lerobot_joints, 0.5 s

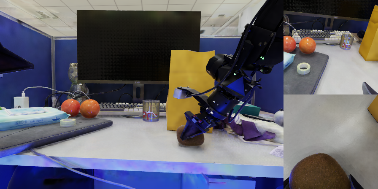R joints 15 96 42 -1 -21 -28, 343 -153 30, 40 48 -78, 76 -65 0, 62. L joints -12 1 2 -1 10 -8, 232 228 185, 93 -37 -5, -36 -92 16, 89. Camera -56 -20 158, 100 0 -6, 0 -100 1
{"right_j1.pos": 14.8, "right_j2.pos": 96.2, "right_j3.pos": 42.2, "right_j4.pos": -0.8, "right_j5.pos": -21.4, "right_j6.pos": -28.5, "right_grip.pos": 70, "left_j1.pos": -11.5, "left_j2.pos": 1.0, "left_j3.pos": 1.9, "left_j4.pos": -1.5, "left_j5.pos": 9.5, "left_j6.pos": -7.5, "left_grip.pos": 100}

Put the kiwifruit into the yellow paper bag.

{"right_j1.pos": 14.5, "right_j2.pos": 83.0, "right_j3.pos": 49.6, "right_j4.pos": -19.7, "right_j5.pos": -21.4, "right_j6.pos": -26.8, "right_grip.pos": 62, "left_j1.pos": -11.5, "left_j2.pos": 1.0, "left_j3.pos": 1.9, "left_j4.pos": -1.5, "left_j5.pos": 9.5, "left_j6.pos": -7.5, "left_grip.pos": 100}
